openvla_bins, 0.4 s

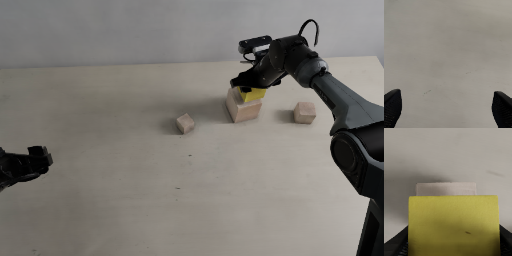R 171 -121 767, -11 16 98, 96 -24 14, 59. L -355 60 562, -16 -20 97, 97 -20 12, 86. Camera 726, 0 -53 -85

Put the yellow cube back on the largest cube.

128 128 128 128 128 128 47 128 128 128 128 128 128 219
